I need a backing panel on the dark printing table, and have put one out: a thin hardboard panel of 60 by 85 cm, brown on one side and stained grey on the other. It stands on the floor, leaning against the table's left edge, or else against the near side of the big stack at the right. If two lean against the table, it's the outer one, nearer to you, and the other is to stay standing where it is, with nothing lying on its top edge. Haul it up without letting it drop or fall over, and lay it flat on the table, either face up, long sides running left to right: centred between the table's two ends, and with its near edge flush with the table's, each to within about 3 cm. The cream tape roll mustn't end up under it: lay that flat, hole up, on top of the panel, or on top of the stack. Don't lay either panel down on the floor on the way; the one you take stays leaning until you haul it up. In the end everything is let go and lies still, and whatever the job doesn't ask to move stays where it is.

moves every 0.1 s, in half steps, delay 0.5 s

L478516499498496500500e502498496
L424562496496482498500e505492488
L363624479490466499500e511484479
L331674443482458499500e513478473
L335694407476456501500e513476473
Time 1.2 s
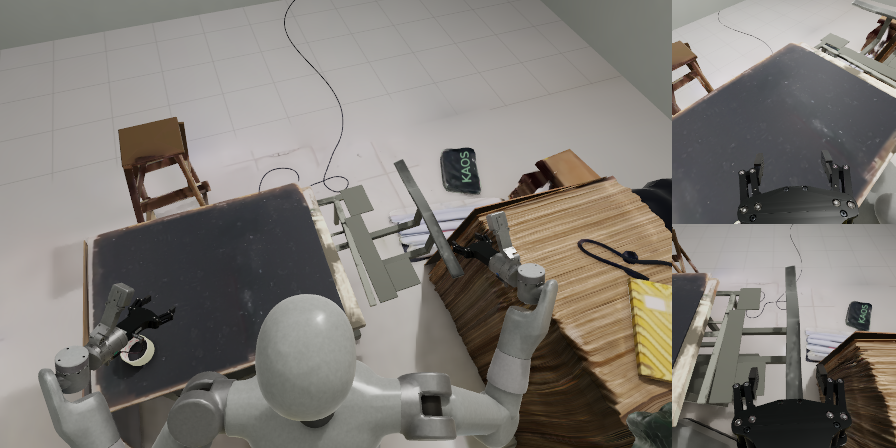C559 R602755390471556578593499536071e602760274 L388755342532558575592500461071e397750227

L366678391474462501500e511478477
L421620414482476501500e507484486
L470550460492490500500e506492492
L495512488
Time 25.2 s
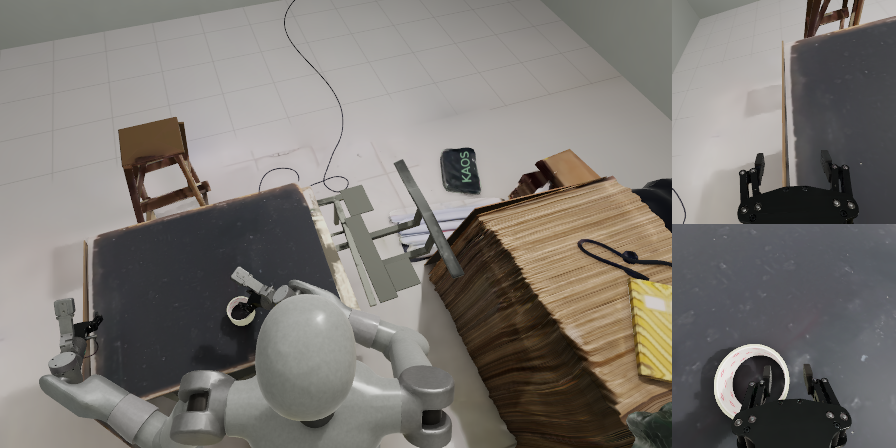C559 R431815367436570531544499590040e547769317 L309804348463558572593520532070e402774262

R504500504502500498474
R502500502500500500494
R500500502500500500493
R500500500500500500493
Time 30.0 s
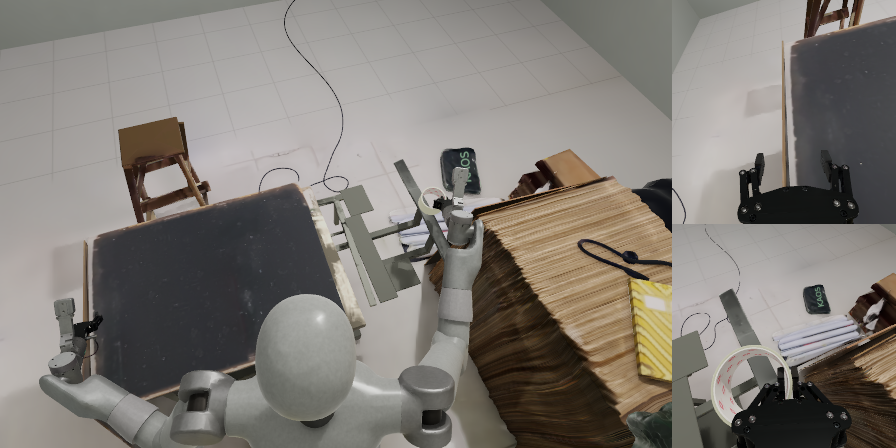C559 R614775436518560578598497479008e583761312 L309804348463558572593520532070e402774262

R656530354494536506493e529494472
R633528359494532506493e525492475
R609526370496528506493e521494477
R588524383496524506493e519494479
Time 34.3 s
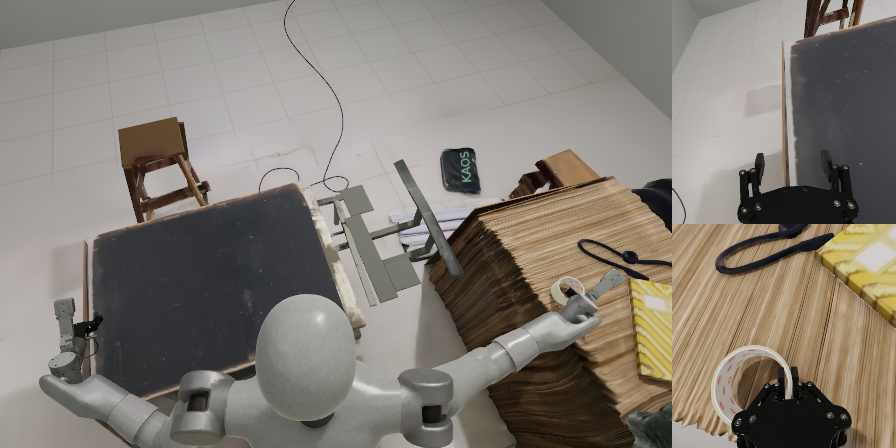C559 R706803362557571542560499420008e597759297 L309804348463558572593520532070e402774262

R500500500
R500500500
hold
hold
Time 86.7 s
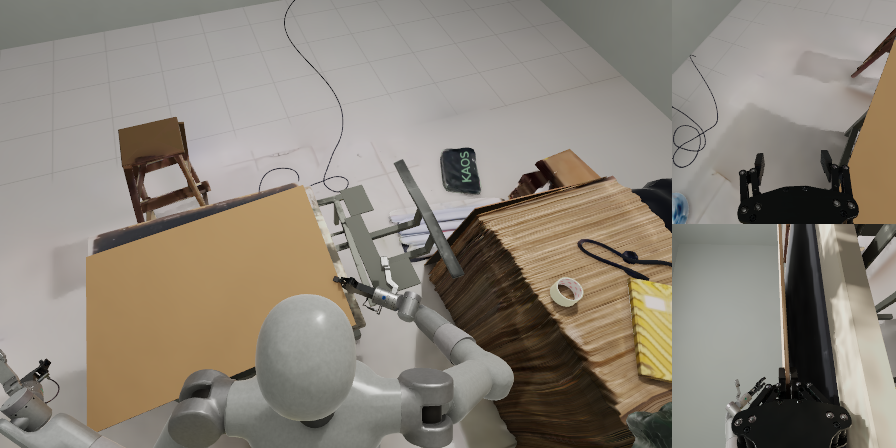C559 R504811383408505540507600502005e595760299 L299795301446572544571510570070e401759233

L613522404479522477500e544428452
L586510425483516481500e534442466
L551506451489508489500e519464483
L521502481496504496500e508486494
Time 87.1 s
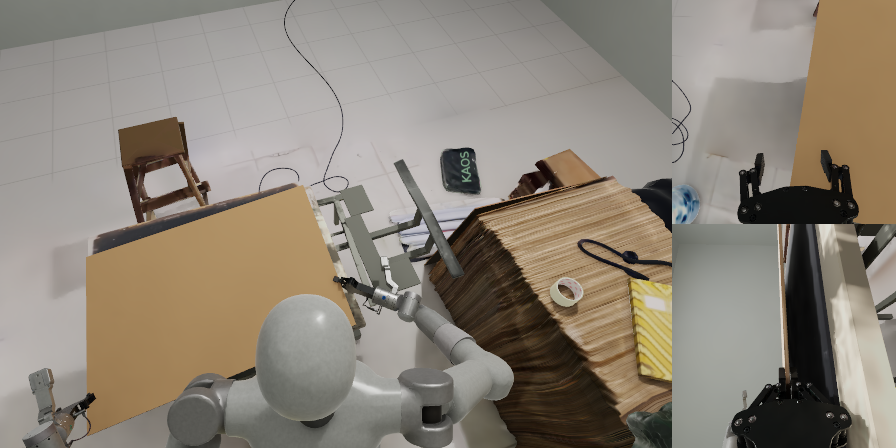C559 R504811383408505540506600502005e595760299 L328809282472587540589508545070e413746214

L508502496
hold
hold
hold
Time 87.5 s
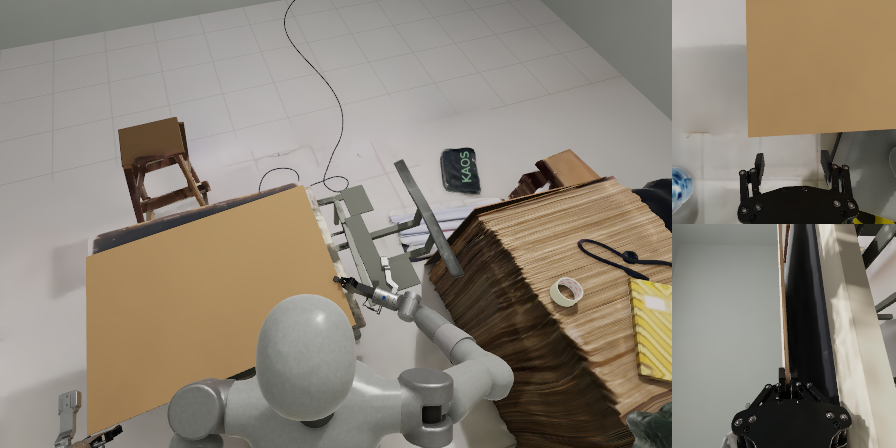C559 R504811383408505540506600502005e595760299 L346812267488594532594501534070e420735206

L500514502500500500460
L500526502500500500460
L500530502500500500460
L500530504500500498460
L500530504500500498472
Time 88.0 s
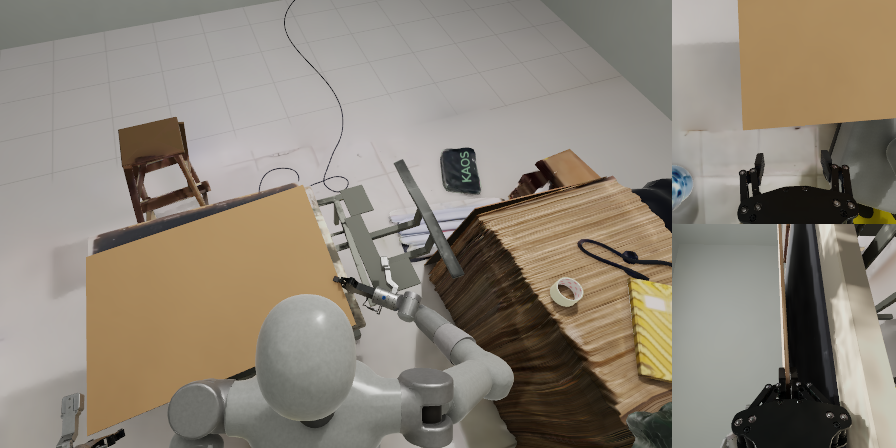C559 R504811383408505540506600502005e595760299 L347812266489594532594500533070e421734206

L498528504500500500488e503528510
L498528504e503530510
L500530508
L500530506
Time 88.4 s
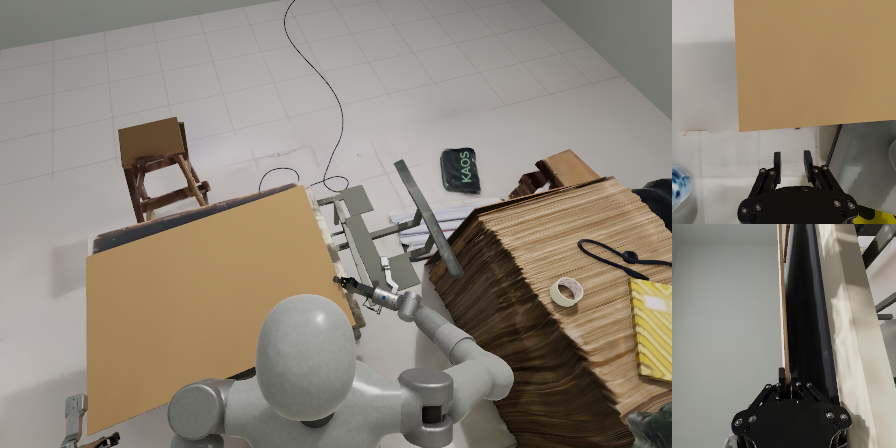C559 R504811383408505540506600502005e595760299 L347817266489594532594500533012e421737207

L497522512
L493514518
L493508518
L495504518
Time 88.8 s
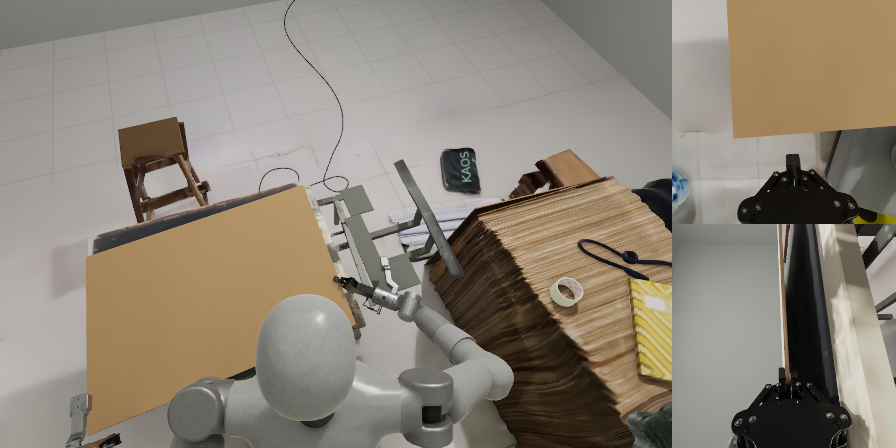C559 R504811383408505540506600502005e595760299 L347823267489594531594500533000e420741209

L493502518
L493502518
L495502512
L497502510
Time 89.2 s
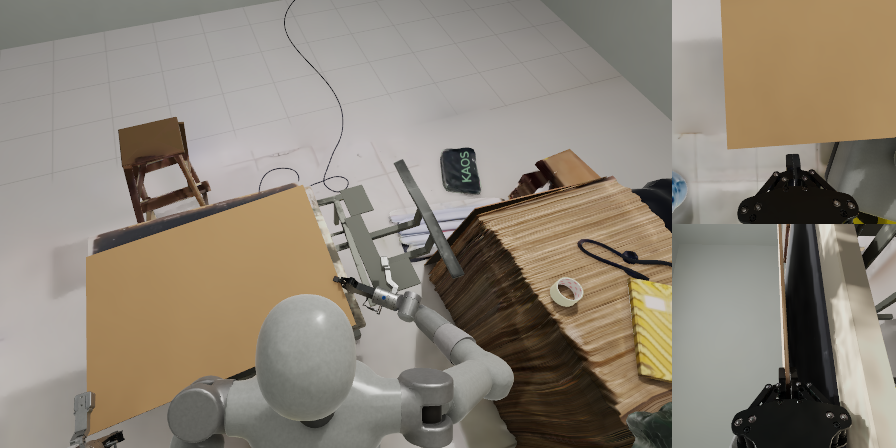C559 R504811383408505540506600502005e595760299 L346826270489594532594500533000e419743210

L495502512
L495502512
L495500514
L495500514
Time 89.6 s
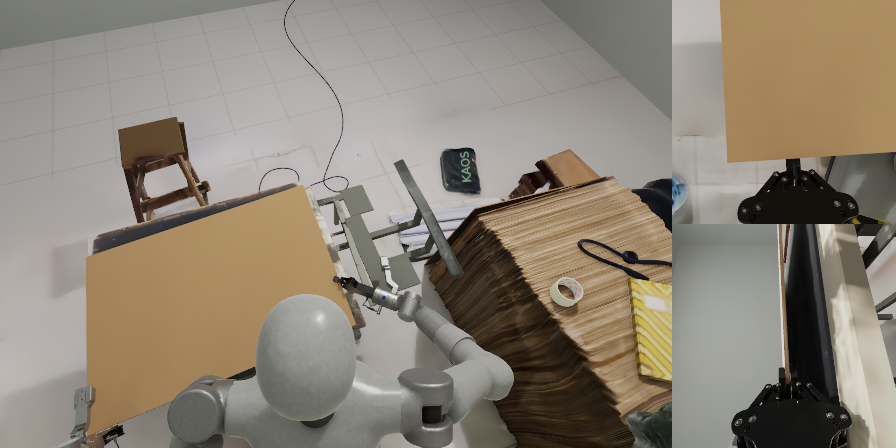C559 R504811383408505540506600502005e595760299 L345826273489594532594500533000e417744211

L495498514
L495498514
L497498514
L497498512
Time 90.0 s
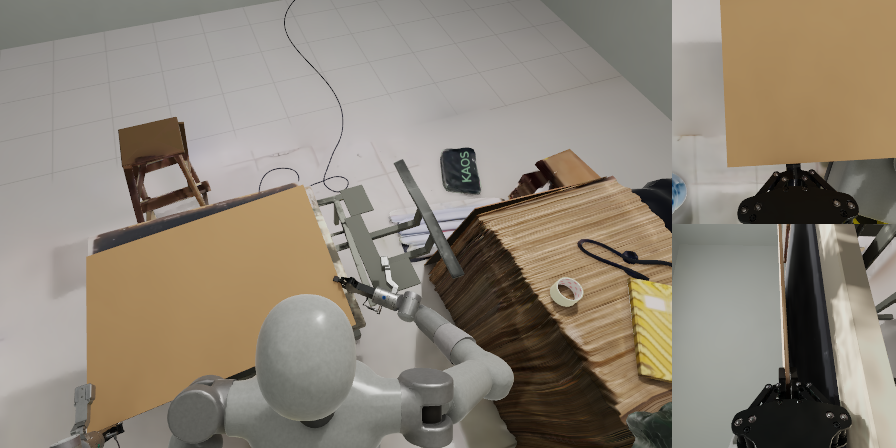C559 R504811383408505540506600503005e595760299 L344827274489594531594500534000e416745212

L497498514
L497498514
L497498514
L497498514
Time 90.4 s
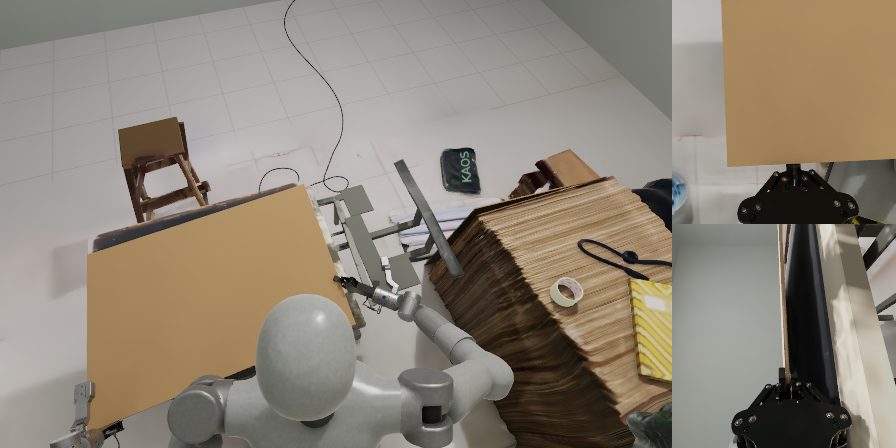C559 R504811383409505540506600503005e595760299 L344827275489595531594500534000e415745213

L497498514
L499498514
L499500512
L499500512
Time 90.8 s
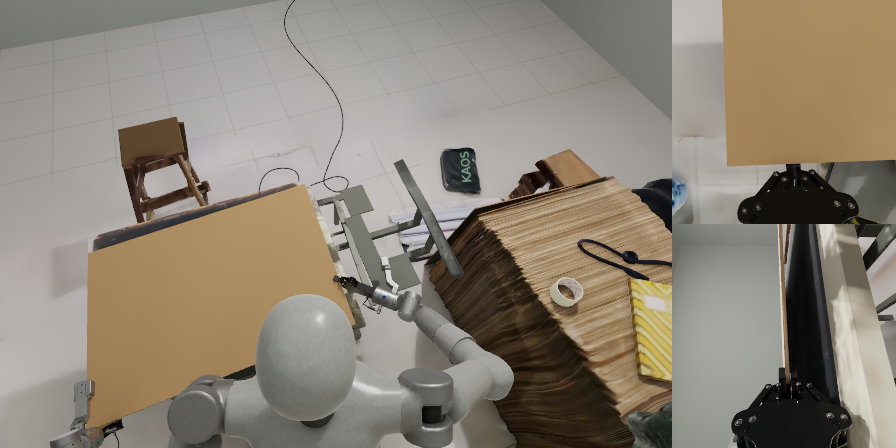C559 R504811383409505540506600503005e595760299 L343827276489595531594500534000e414746213

L499498514
L499498512
L499498512
L501498510
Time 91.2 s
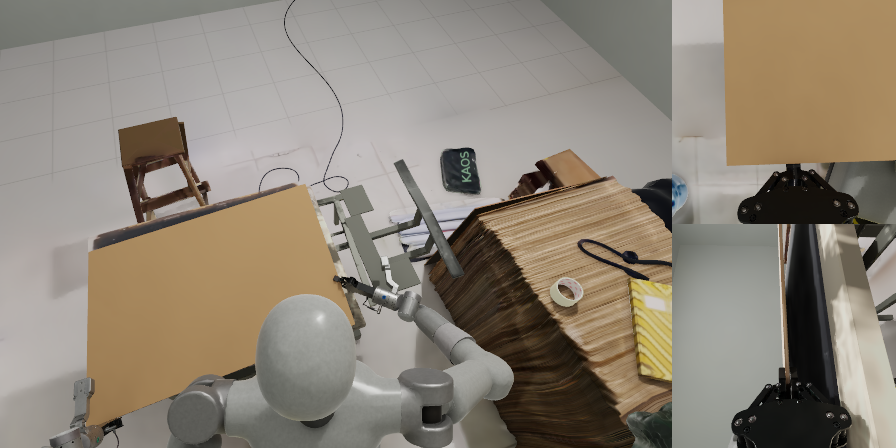C559 R504811383409505540506600503005e595760299 L343827277489595531594500534000e413746214

L500498508
L500498508
L500498508
L500500508
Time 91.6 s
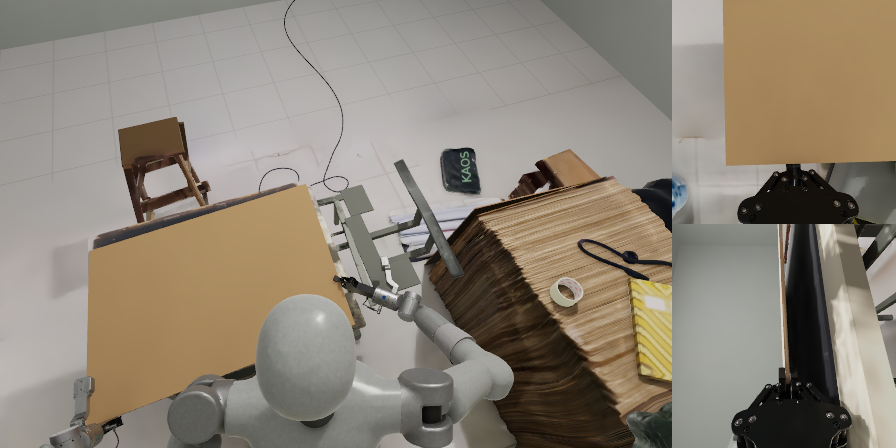C559 R504811383409505540506600503005e595760299 L342827278489595531594500534000e413746214

L500500506
hold
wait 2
L498500506
L497500510
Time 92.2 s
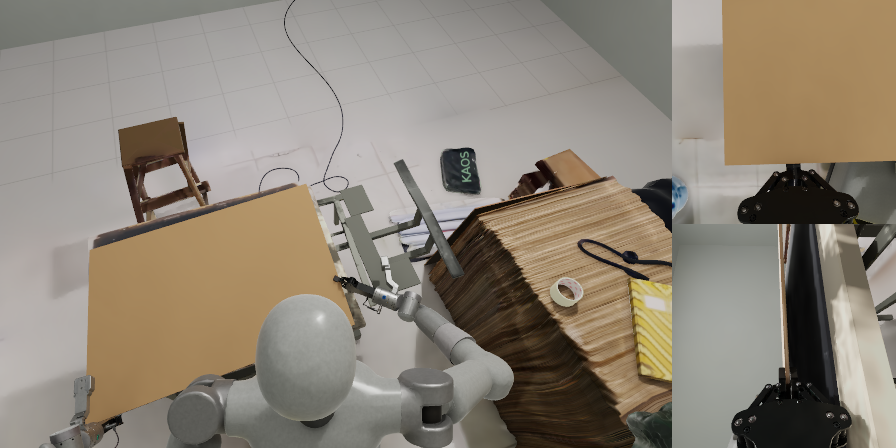C559 R504811383408505540506600503005e595760299 L342827279489594531594500534000e413747214

L497500510
L498500506
L505486484500500500514
L510470465500500500505
L498440466498498500512
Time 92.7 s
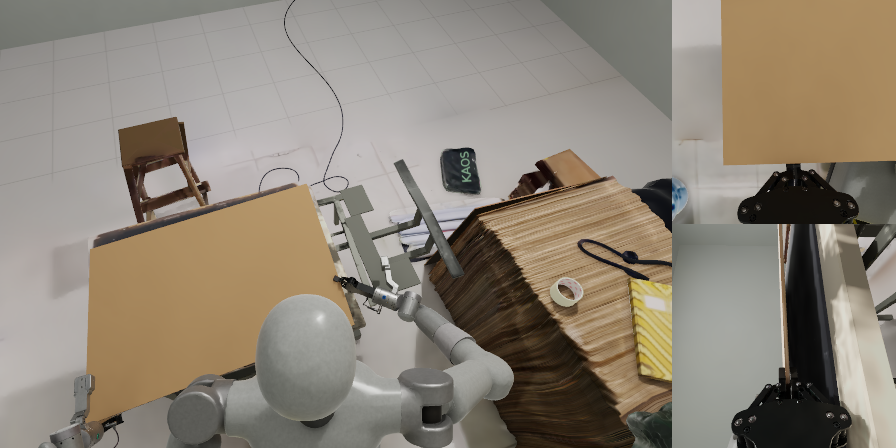C559 R504811383408505540506600503005e595760299 L342826280489594531594500533000e412747214

L487418477496498500509
L470408498504496506523
L458410510510492507517
L453416519517488509524
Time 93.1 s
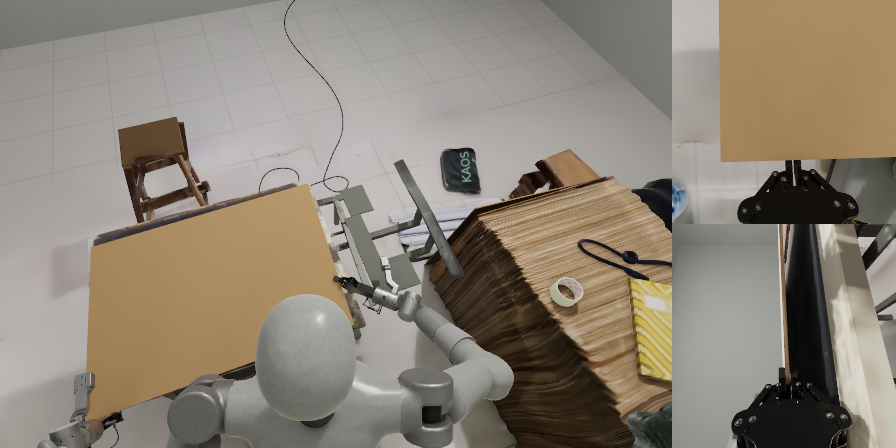C559 R504811383408505540506600503005e595760299 L343823280490594533595499532007e412745214

L447418527521486513516
L448420531523486513523
L448420531523486511516
L445418529523484511523
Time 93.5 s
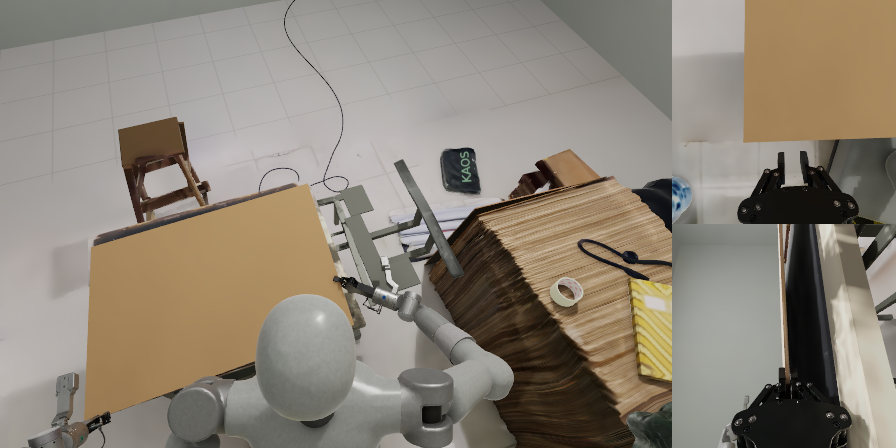C559 R504811383408505540506600503005e595760299 L339806280487592537594499535027e412740211

L443418529523484513516
L467454514512490507510
L488488499e498496500
L496502492
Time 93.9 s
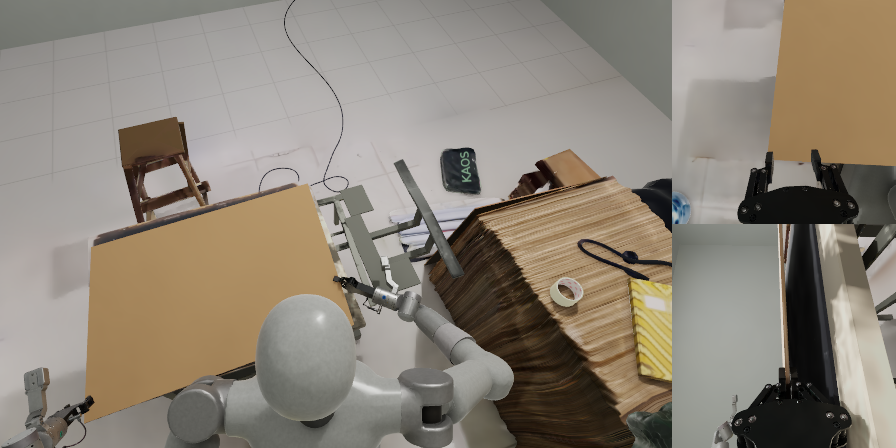C559 R504811383408505540506600503005e595760299 L329789287477584550591500542054e411743213

L495504490
L497504490
L497506490
L498504492
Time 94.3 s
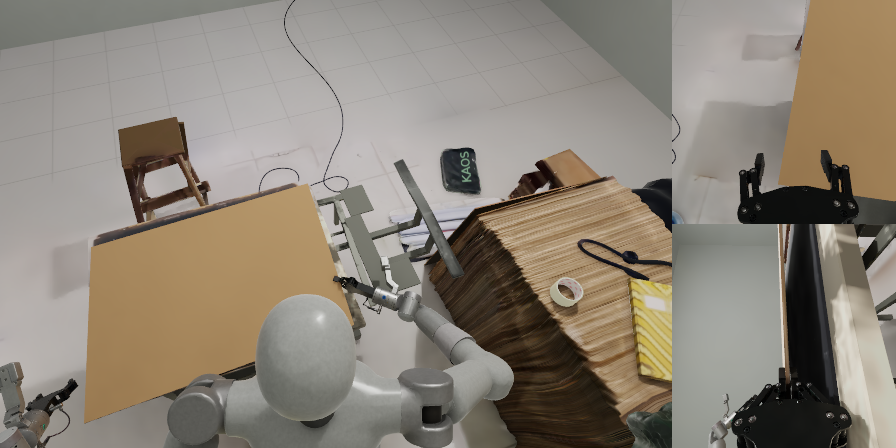C559 R504811383408505540506600503005e595760299 L323778292470576557588499548070e409746216

L498502496
hold
hold
hold
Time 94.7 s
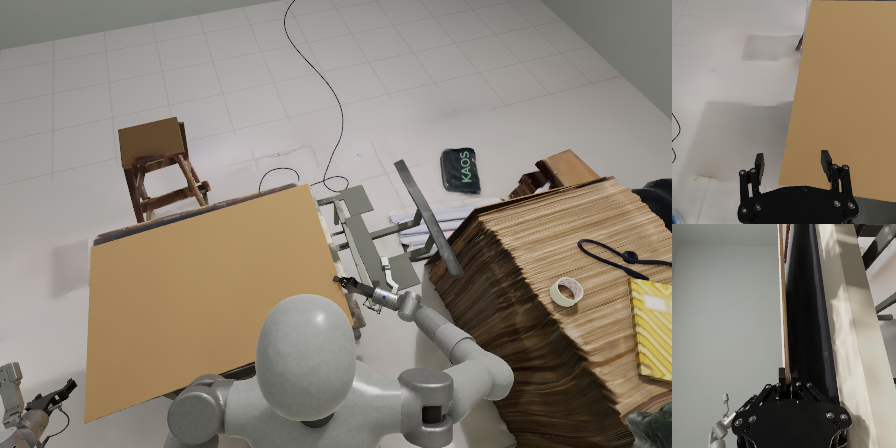C559 R504811383408505540506600503005e595760299 L322778292469577556588500548070e409746216

R510500499
R518500499
R516500501500502500540
R512500503500502500540
R506498504500502502540
R502496504500502502526
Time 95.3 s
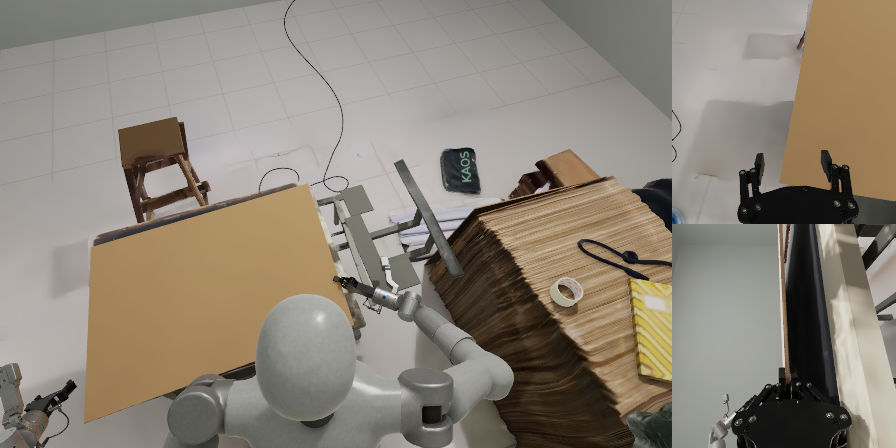C559 R504811382408505540506600503005e595760299 L322778291469577556587500549070e409745216

R502498504500502502513
R502498504500502500505
R502498504
R502496502
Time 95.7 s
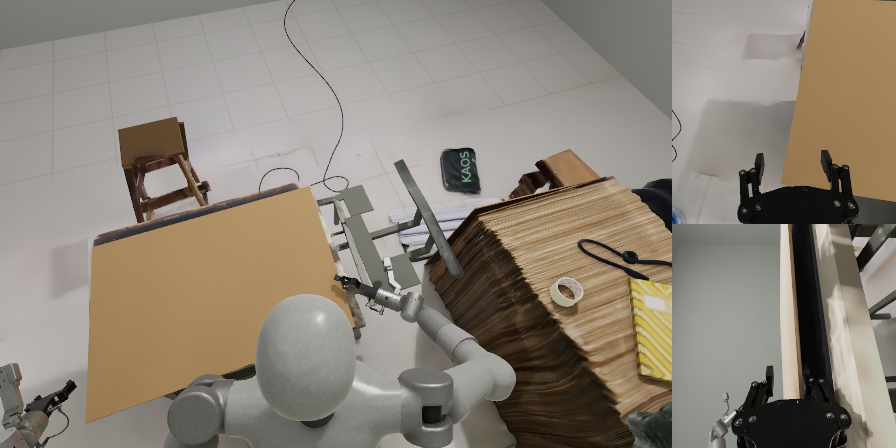C559 R506812382408505540506600502047e596759298 L322778291469577556587500549070e409745216

hold
hold
R496502500505500488500
R492504498509500474500
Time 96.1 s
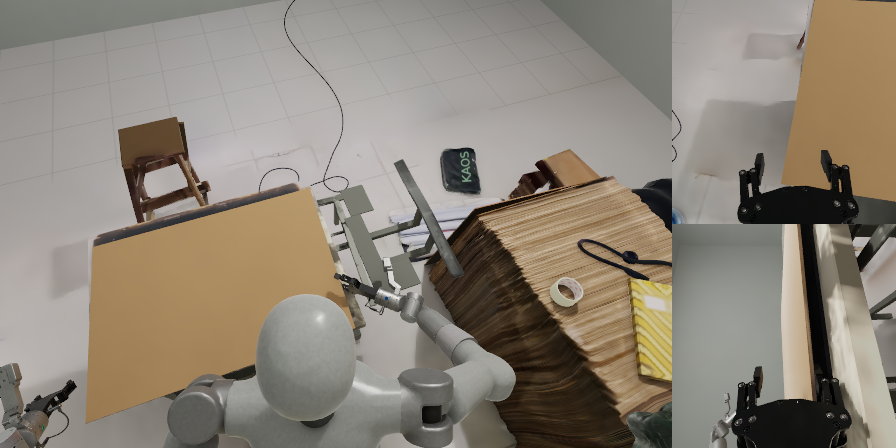C559 R506811382409505540506600502061e596760298 L322778291469577556587500549070e409745216

R490498497510498469506
R488494495512498469506
R488496495512498469507
R488496495512498469500
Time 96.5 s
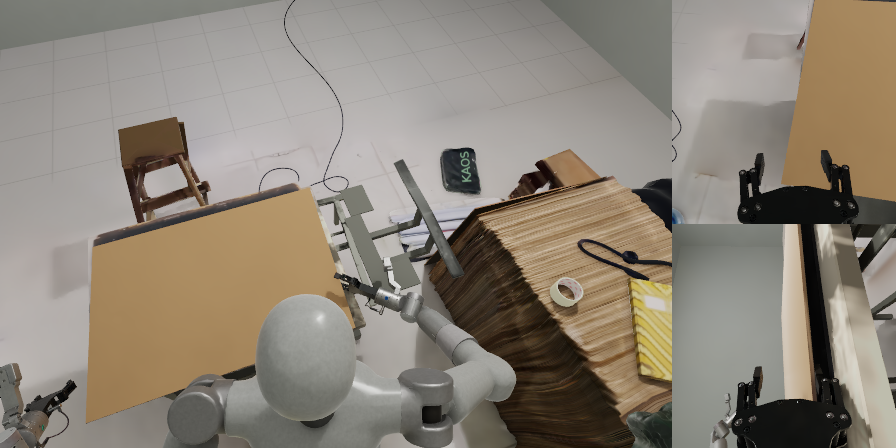C559 R506812382409508541510599503062e597758298 L322778291469577556587500549070e409745216

R506498502507498484500
R524496507
R541500512
R547498514
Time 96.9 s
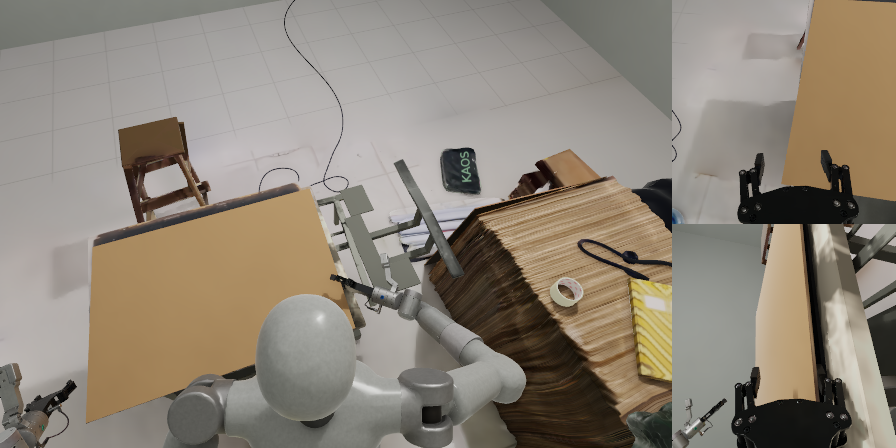C559 R504813382413525542532594510069e601755297 L322778291469577556587500549070e409745216

R557468509
R566450497500500494500
R567430486503500484500
R563430475505500478500
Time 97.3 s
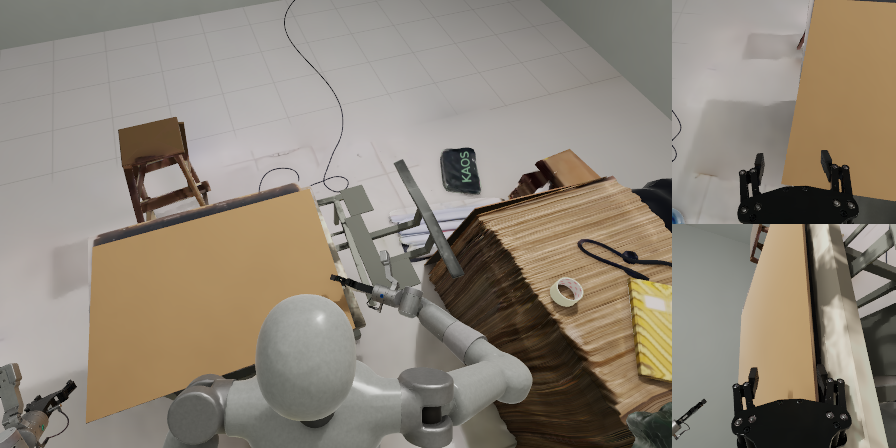C559 R508812383414530542538591513072e604751296 L322778291469577556587500549070e409745216

R561426471507500476500
R560428469507500474500
R561426471507500474500
R563426471507500474500
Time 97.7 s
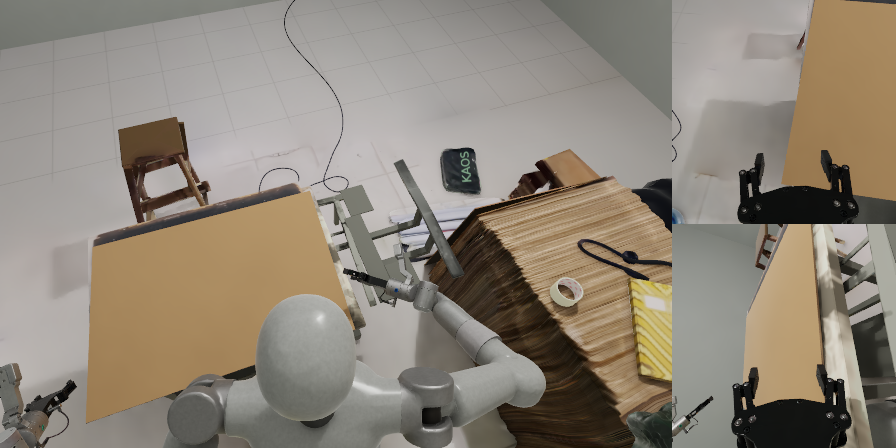C559 R519801384415531543541590515071e610742292 L322778291469577556587500549070e409745216

R563426473507500474500
R563426473507500474500
R539458484505500484500
R518492495502502494500
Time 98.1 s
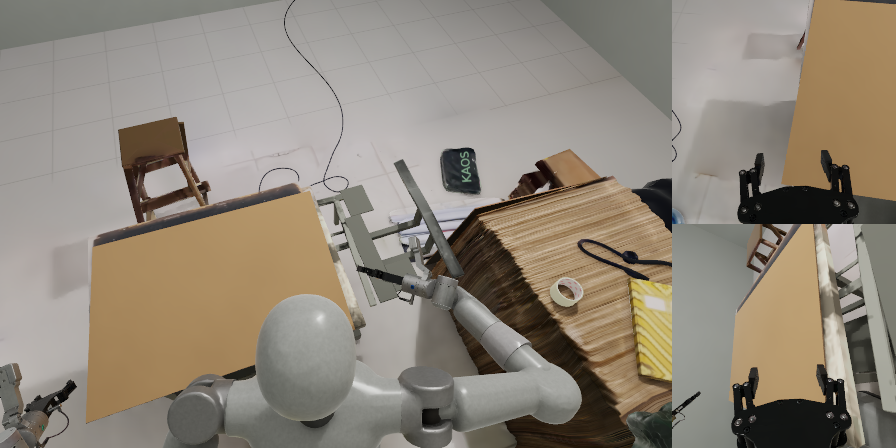C559 R531784378421542545555582520071e618726282 L322778291469577556587500549070e409745216

R504510496
R504512496
R504512496
R504512496
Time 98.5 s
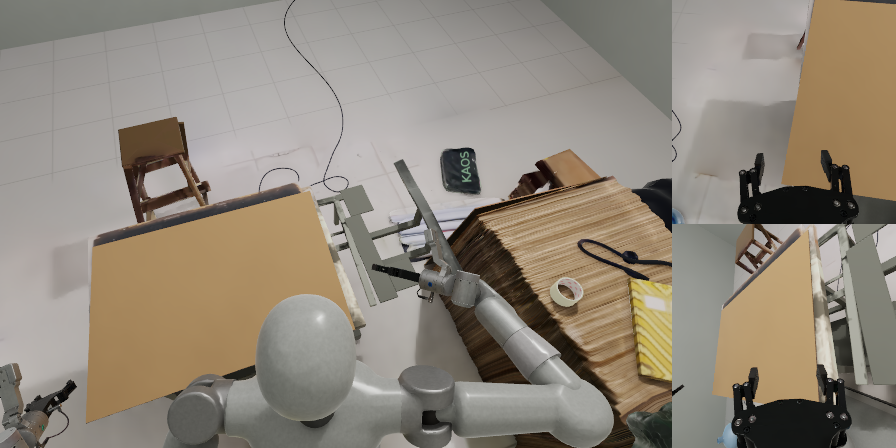C559 R541769374428550547565572524071e621713274 L322778291469577556587500549070e409745216

R502510498
R502506498
hold
hold
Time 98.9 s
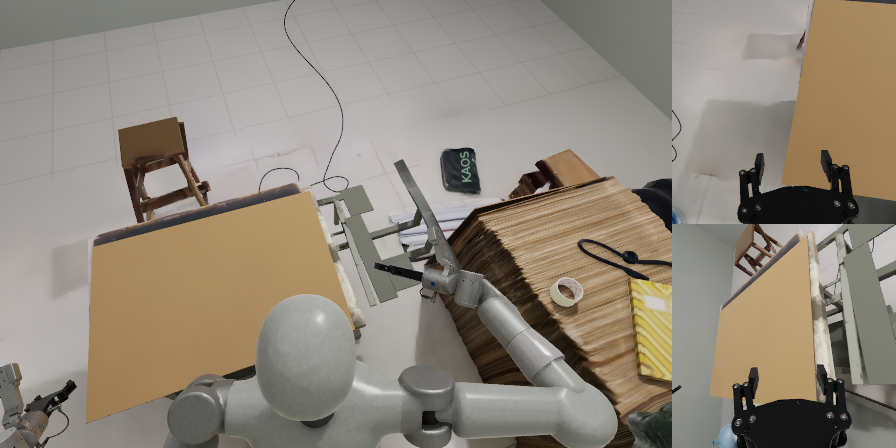C559 R541769374428550547565572524071e621711272 L322778291469577556587500549070e409745216

hold
hold
hold
hold
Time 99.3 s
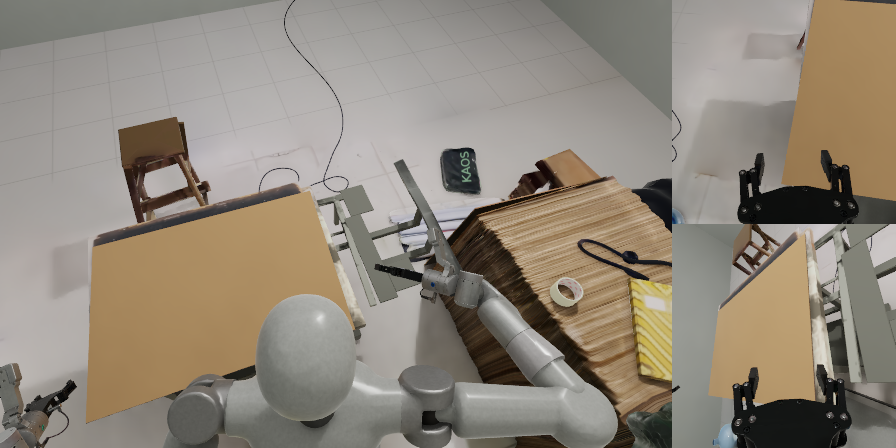C559 R541770374428551547566572523071e621711272 L322778291469577556587500549070e409745216

hold
hold
hold
hold
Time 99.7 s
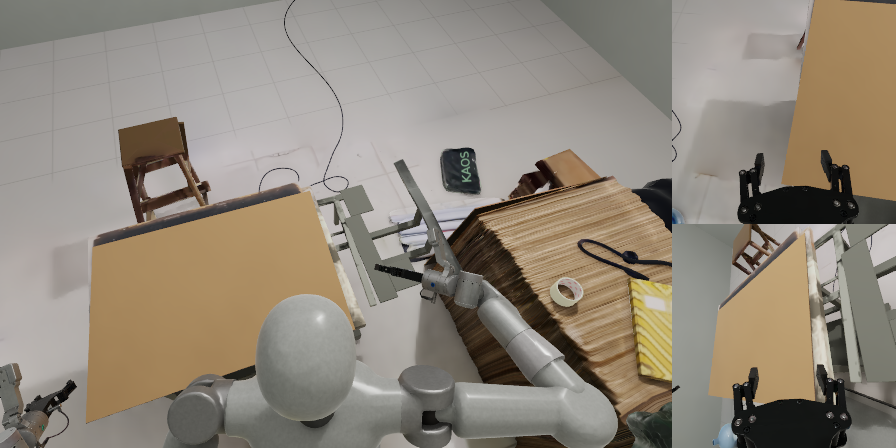C559 R541770373428551547566572523071e621711272 L322778291469577556587500549070e409745216

hold
hold
hold
hold
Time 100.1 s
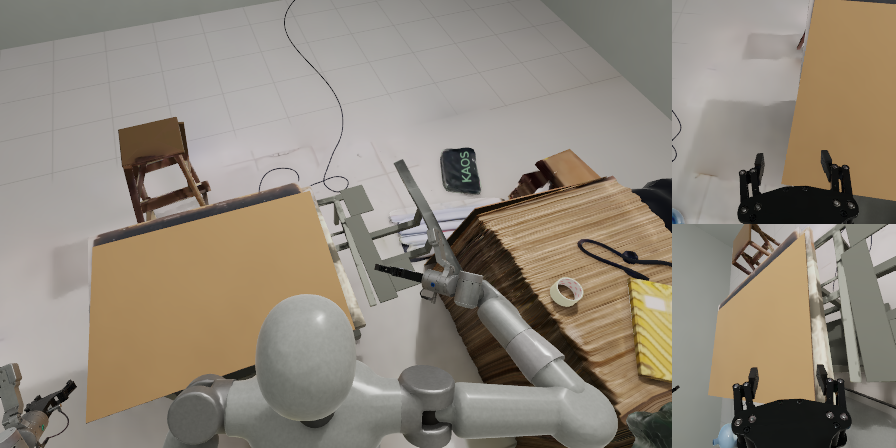C559 R541770373428551547566572523071e621711272 L322778291469577556587500549070e409745216

done
